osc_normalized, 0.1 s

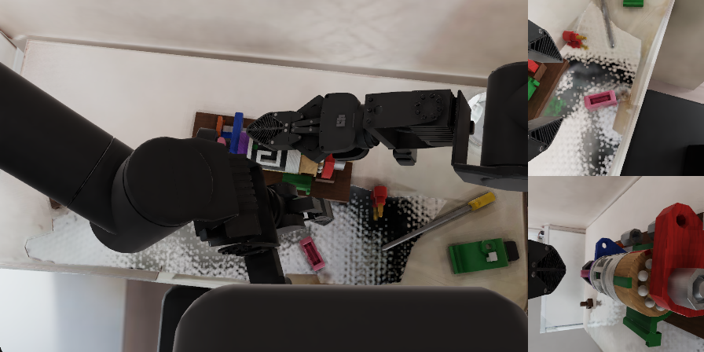R 341 64 139, 2 86 -51, -100 2 -1, 0. L 230 -7 102, 6 -35 -93, -30 89 -35, 64. Camera 135 36 855, 21 2 -98, 9 -100 0

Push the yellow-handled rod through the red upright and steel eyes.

[0.000, 0.000, 0.000, 0.000, 0.000, 0.000, 1.00, 0.040, 0.005, -0.003, 0.078, -0.051, -0.055, -0.19]
